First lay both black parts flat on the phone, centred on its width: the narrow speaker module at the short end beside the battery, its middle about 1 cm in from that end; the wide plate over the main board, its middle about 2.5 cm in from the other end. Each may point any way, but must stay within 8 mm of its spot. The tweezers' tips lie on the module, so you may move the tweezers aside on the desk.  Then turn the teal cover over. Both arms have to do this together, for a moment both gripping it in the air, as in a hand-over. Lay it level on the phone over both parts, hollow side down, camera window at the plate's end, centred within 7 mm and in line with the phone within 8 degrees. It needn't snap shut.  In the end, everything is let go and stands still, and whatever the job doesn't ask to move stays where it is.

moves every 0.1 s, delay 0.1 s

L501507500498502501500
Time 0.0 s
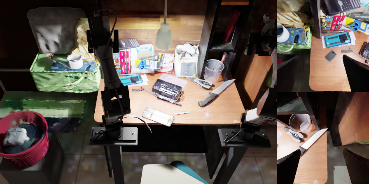C546 R641683496499554584600502501087 L463680498499554584600499501087

L503513501496504502500
L506527501491508504488
L508537502488512507488
L507531502490511506493
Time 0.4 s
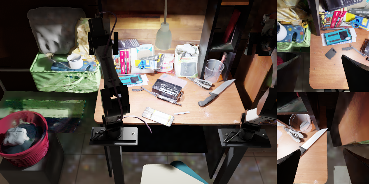C546 R641683496499554584600502501087 L464686498501559581600500498079

L507531502490512507491
L508533502490513508491
L507530501491512508495
L506533501490512508500
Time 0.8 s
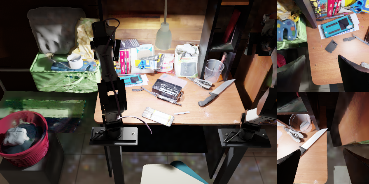C546 R641683496499554584600502501087 L467697499507569572599504486067

L506534502489513509500
L506530502491512508500
L506533503490513508500
L506534503490514508500
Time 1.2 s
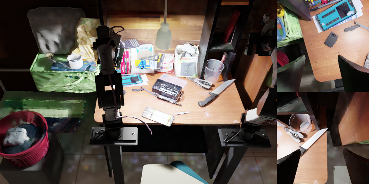C546 R641683496499554584600502501087 L469709499511578561596507474067

L505530504491512507500
L506533503491513508500
L506534504491514508500
L505530503492512507500
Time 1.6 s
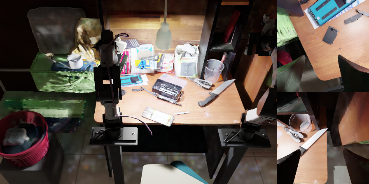C546 R641683496499554584600502501087 L472720499513586550592509462067

L505532503490512507500
L507534505490514508500
L506530504491512507500
L505533503490513507500
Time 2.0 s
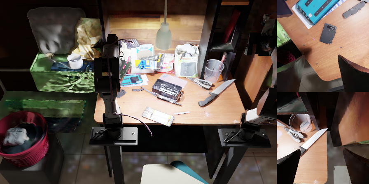C546 R641683496499554584600502501087 L474732499513592536586508450067

L505532504491513507500
L505531504492512506500
L505528502492511506500
L504523503494510505500
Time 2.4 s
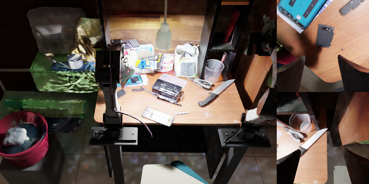C546 R641683496499554584600502501087 L476742500511597524580506440067

L504521504494510505500
L503517504496508504500
L502513505497507503500
L502508506499506502500
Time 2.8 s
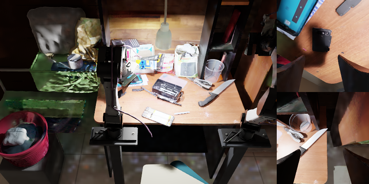C546 R641683496499554584600502501087 L477749499508599515575504434067

L502507506499506502500
L503506507499505502500
L503507507499505502500
L503507508499505502500
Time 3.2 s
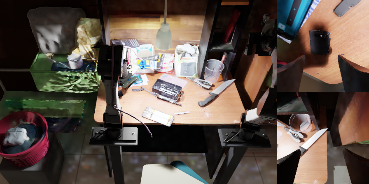C546 R641683496499554584600502501087 L478753498507599510572502431067

L503504510501505501500
L502500511502504501500
L502497511503503500500
L502497510503503500500
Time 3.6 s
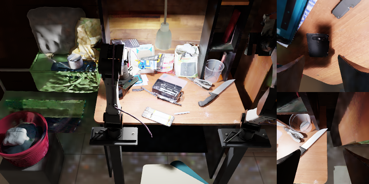C546 R641683496499554584600502501087 L478755498506600508571501429067

L502497510503503500500
L502497510503502500500
L502497509
L501497508
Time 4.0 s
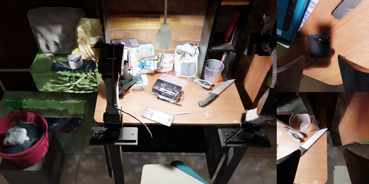C546 R641683496499554584600502501087 L478755499506599509570502428067

L501498505
L500499503
hold
hold
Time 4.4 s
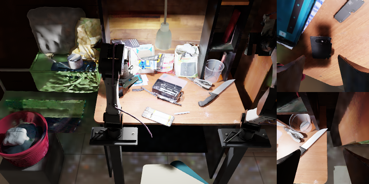C546 R641683496499554584600502501087 L479754500506599510569503428067

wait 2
L502502502499500500500
L504504504499501499500
L503506502
L502506500498500499500
L502507499
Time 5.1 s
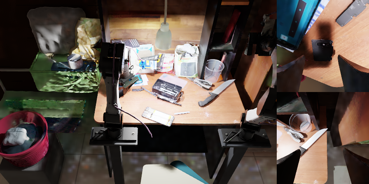C546 R641683496499554584600502501087 L479755502506599510569503427067

L502509498497500499500
L502508498
L502508498
L502508499498500499500
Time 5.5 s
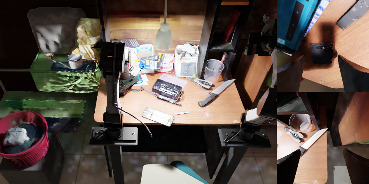C546 R641683496499554584600502501087 L479758502506600508569502427067

L502507498
L502505497
L502502498
L502502498
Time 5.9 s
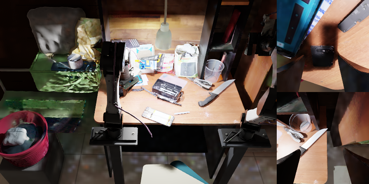C546 R641683496499554584600502501087 L479759502506600507569501427067

L502502498
L502502498
L502502498
L502502498
L502502498
L502502498
L502501498
L502502498
L502501498
L502501498499500499471
L502501498499500499471
L499501499500500500484
L498501499500500501495
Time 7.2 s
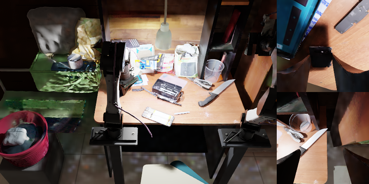C546 R641683496499554584600502501087 L480759502507600506568500427043

L498501499500500501495
L498501499500500501495
L498501498500500501505
L498501498
L498501498
L498501498
L498501498
L498501498
L498501498
L498501498
L498497498
L498493499501500500500
L498484499503500500500
L499475498506500500500
L507471492507497499500
L515469486507495499500
L524480474504492499500
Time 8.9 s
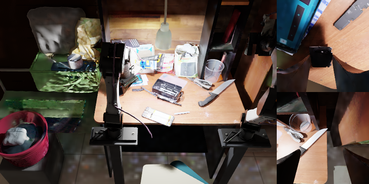C546 R641683496499554584600502501087 L481755502508599511568503427043

L528489467501489499500
L527493466500487499500
L526493468500485499500
L526493469501485499500
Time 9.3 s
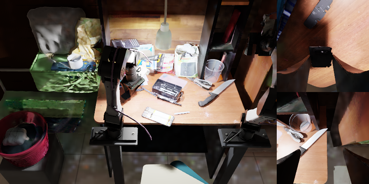C546 R641683496499554584600502501087 L492753492509599511572501430043

L526494470501484499500
L526495470502484499500
L527495470502484499500
L526494471502484499500
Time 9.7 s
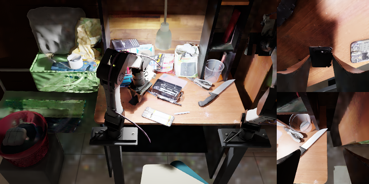C546 R641683496499554584600502501087 L502753482510599510577498437043

L523494474502484499500
L519495478502484499500
L515496482502486499500
L511496486503487500500
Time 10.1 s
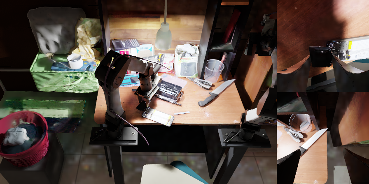C546 R641683496499554584600502501087 L511753473511599509583496444043

L508496489503489500500
L505495493503491500500
L503495495503492500500
L502495496504493500500
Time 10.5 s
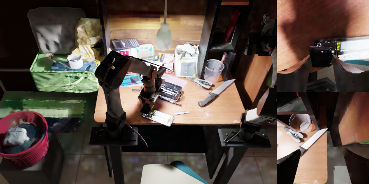C546 R641683496499554584600502501087 L516753469510599509587496450043

L502495496504494500500
L502496496504494500500
L502496496503495500500
L500496497503495500500
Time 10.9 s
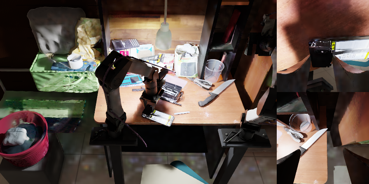C546 R641683496499554584600502501087 L518753467510599510588496453043

L498495499503496500500
L497496500503497500500
L496496500504497500500
L496496500504498500500
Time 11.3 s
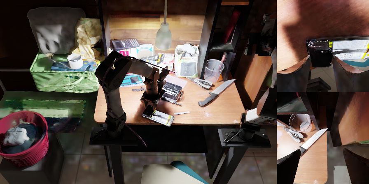C546 R641683496499554584600502501087 L519753466510599510589495455043

L495495501503498501500
L496495502503498501500
L497497501
L497498500
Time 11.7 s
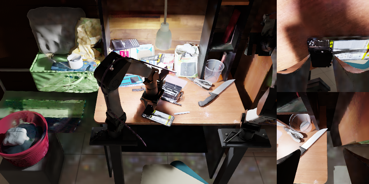C546 R641683496499554584600502501087 L518752467511599513590496456043

L498500499
hold
hold
hold
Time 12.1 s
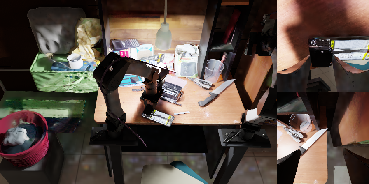C546 R641683496499554584600502501087 L518752467510599514590497457043

hold
L499505500498501501500
L499508500497502501500
L498511500496502502500
L499511500496502502500
L500512500497502502500
L501512501497502501500
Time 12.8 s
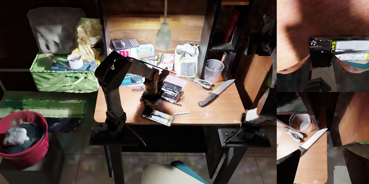C546 R641683496499554584600502501087 L517754466508599512590498456043

L500512501497502501500
L500511500497502501500
L500510500497502501500
L500508501
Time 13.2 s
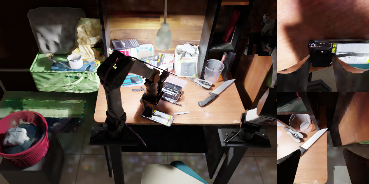C546 R641683496499554584600502501087 L517756466506599511590499456043

L500506501
L501505501
L501505501
L501505501499501500514
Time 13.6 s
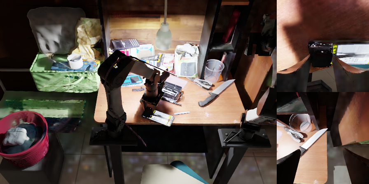C546 R641683496499554584600502501087 L517757466505599510589500455043

L501503501499501500513
L500502501499500500509
hold
hold
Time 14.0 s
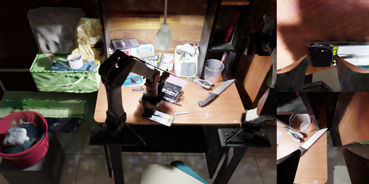C546 R641683496499554584600502501087 L517757467506599509589499455056

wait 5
L502498501501500499500
L503496502502500498500
L505489504504500496500
L506482506506500493500
L505476510508503492500
L502475513508506492500
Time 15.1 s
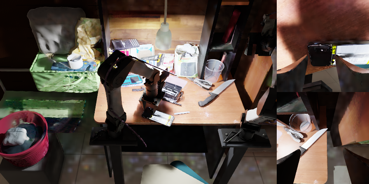C546 R641683496499554584600502501087 L518756467509599511589497454056

L497482520506512495492
L493488525505518497492
L493491531505524499489
L495492536505527499493
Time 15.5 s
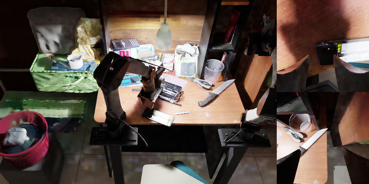C546 R641683496499554584600502501087 L515753472514598514584496446047

L496493538505529499495
L495493538506530499500
L496493538506531499500
L496493538506531499500
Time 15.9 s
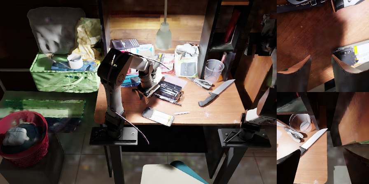C546 R641683496499554584600502501087 L511753482516598511568497427041

L495493539506531499500
L494493538505530499500
L494493537505530499500
L496493534505528499500
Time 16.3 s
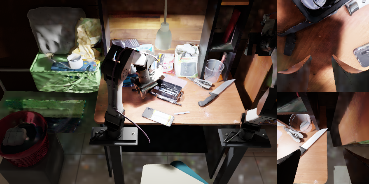C546 R641683496499554584600502501087 L508754492518598509546500411041

L498493527504523499500
L500493523504519499500
L500493521504516499500
L500493520503514499500
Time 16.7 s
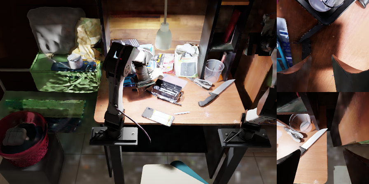C546 R641683496499554584600502501087 L506755499519598506525501403041

L501493518503512499500
L501493517503510498500
L502493514503507498500
L502493514502507498500
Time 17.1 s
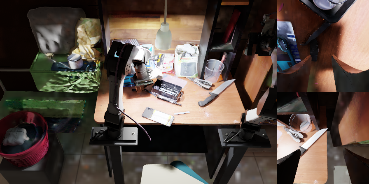C546 R641683496499554584600502501087 L504755503519598505514503401041

L502493514502507498500
L502494515502507498500
L503493512502505498500
L504493509502503498500
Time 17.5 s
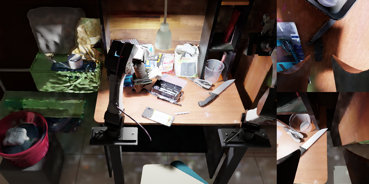C546 R641683496499554584600502501087 L503755505519598504508503400041

L505492507502502498500
L505492507
L504492507
L504492507
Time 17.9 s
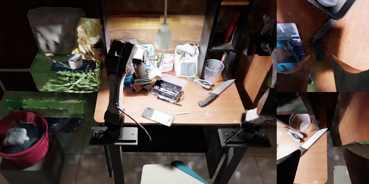C546 R641683496499554584600502501087 L503755505520598504506503400041

L504493506
L502496503
L501498501
hold
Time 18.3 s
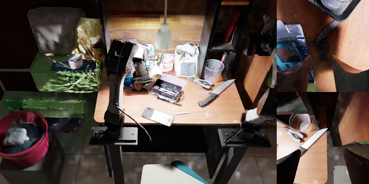C546 R641683496499554584600502501087 L504754507521598505506504400041

hold
L497501499500499501500
L494503498499498501500
L494506498
L496508498498499501500
L497511496497500502500
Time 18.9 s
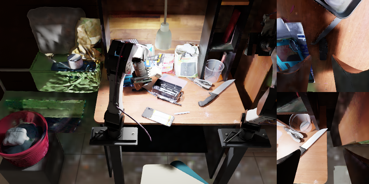C546 R641683496499554584600502501087 L504754507521598505507504400041

L498513496497500502500
L498512496497500502500
L498512497
L499512498
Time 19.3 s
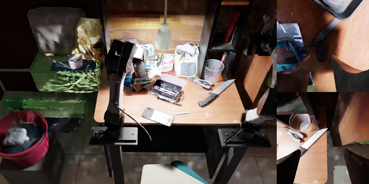C546 R641683496499554584600502501087 L503756506520598503507501400041

L499510499
L498508497
L498507497
L498506497
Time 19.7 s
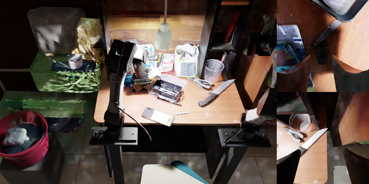C546 R641683496499554584600502501087 L503758507520598502507501400041

L498506497
L498506497
L498506496
L498506495
L498505495
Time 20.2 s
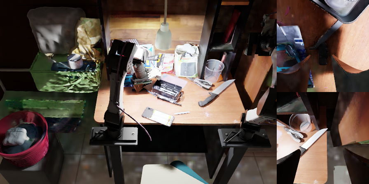C546 R641683496499554584600502501087 L503758507520598503507501400041

L498503496
L499501498
hold
hold
L499501499499500501472
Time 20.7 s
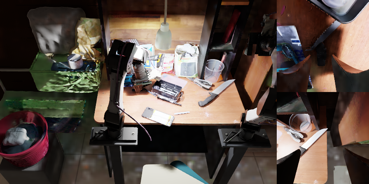C546 R641683496499554584600502501087 L503759506520598502507501400041

L499501499499500501472
L500500500500500501484
L500500500500500500495
L500501500500500500495
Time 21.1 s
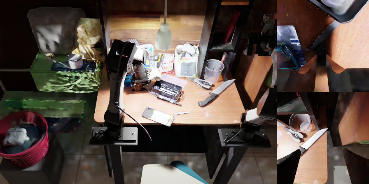C546 R641683496499554584600502501087 L503759506520598501507500400018

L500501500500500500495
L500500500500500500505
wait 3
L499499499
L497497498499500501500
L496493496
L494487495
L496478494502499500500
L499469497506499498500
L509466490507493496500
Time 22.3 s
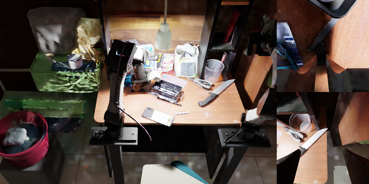C546 R641683496499554584600502500087 L502758504518598499507498400018

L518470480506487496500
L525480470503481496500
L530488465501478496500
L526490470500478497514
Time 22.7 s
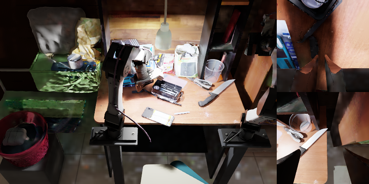C546 R641683496499554584600502500087 L506752497519598505516502401013

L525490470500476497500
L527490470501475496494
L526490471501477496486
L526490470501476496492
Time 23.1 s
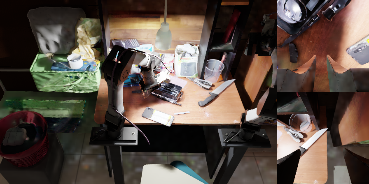C546 R641683496499554584600502500087 L515752487518598508533501406017

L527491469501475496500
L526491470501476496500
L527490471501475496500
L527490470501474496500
